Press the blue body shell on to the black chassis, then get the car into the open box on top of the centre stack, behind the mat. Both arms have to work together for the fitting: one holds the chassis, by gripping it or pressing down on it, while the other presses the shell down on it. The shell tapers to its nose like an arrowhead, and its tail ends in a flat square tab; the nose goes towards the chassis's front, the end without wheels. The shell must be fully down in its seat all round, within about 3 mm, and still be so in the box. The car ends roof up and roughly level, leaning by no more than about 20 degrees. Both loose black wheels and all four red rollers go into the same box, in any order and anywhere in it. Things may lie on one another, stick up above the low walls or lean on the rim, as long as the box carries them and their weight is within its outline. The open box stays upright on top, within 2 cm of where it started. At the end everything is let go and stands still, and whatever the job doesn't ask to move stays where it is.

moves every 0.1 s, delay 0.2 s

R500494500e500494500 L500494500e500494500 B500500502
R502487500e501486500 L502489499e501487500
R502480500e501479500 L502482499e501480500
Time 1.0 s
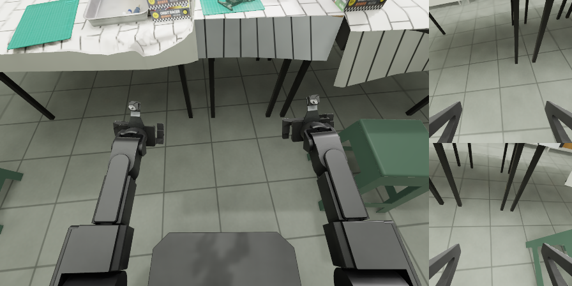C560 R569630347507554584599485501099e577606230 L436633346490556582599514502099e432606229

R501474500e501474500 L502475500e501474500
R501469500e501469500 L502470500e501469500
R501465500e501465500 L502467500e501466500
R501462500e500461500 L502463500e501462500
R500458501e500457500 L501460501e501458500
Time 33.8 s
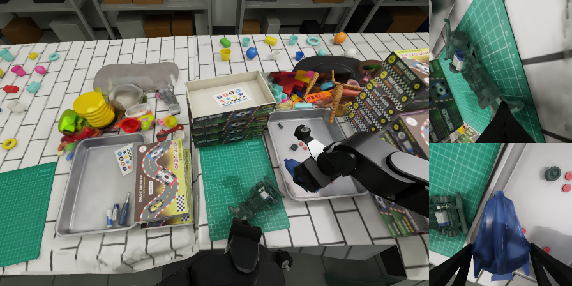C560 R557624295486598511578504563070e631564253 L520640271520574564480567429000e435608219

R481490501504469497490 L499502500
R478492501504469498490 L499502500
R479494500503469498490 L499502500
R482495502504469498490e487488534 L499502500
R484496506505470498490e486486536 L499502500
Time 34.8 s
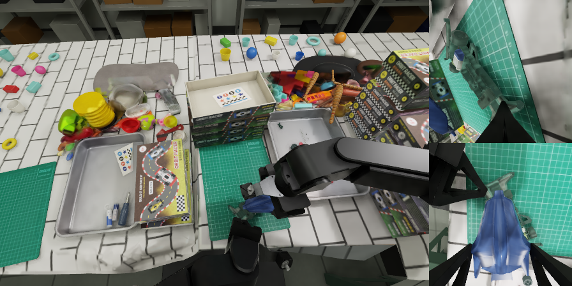C560 R532624280484598492467502594070e617563278 L520640271520574564480567429000e435608219

R500510516504485498490 L499502499
R506515518504498498490e496495508 L499502500
R512512516503503497490e503494502 L499502500
R513505514503503497490 L499502500
R511499515503503498490 L499502500
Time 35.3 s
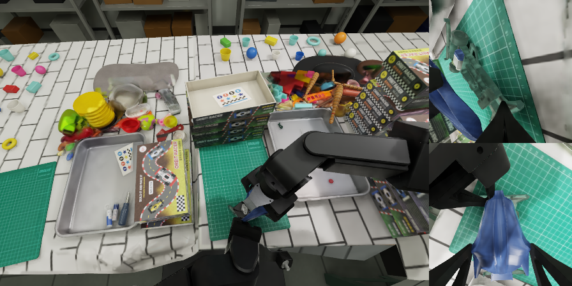C560 R528630280486599489442501581070e609563285 L520640271520574564480567429000e435608219

R510498515503503498490
R510497514503503498490 L499502500
R510497514503503499490 L499502499
R509497513502502499490 L499502500
R510497513502502498490 L499502500
R508497512502502499490
R506496510502502499490 L499502500
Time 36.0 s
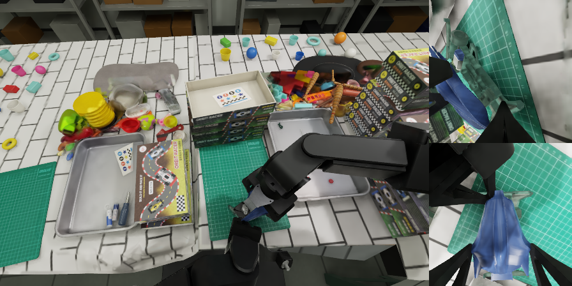C560 R529631281487599490443500582070e609563286 L520640271520574564480567429000e435608219

R505498507 L499502500
R501499503 L499502500
R500499502 L499502500
L499502500
L499502500
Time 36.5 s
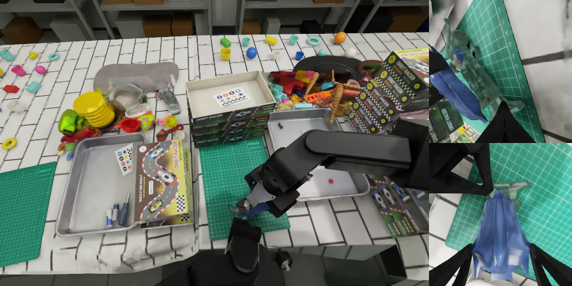C560 R530630283488599492444500583070e610562286 L520640271520574564480567429000e435608219

L499502499
L499502500
L499502500
R501501502
R502502503500501500490 L499502500
R503505504 L499502500
R503506503 L499502500
R502508501 L499502499
R500508499 L499502500
R500509497 L499502500
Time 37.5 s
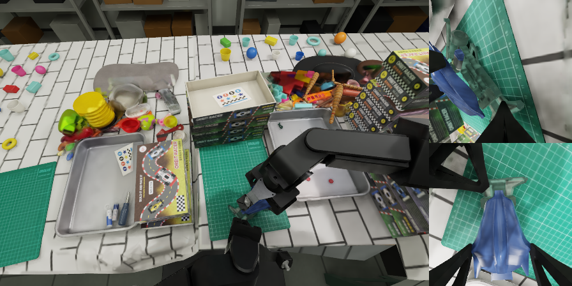C560 R531631285488599493445499583069e610562286 L520640271520574564480567429000e435608219

R499509496 L499502500
R499510494 L499502499
R499510493 L499502500
R500510494
R500511495 L499502500
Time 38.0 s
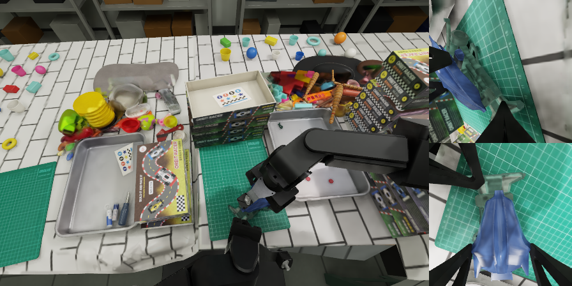C560 R531633286487599493445498583069e610562285 L520640271520574564480567429000e435608219

R501510496 L499502499
R502509497 L499502500
R502508498 L499502500
R502508498 L499502500
R502508498 L499502500
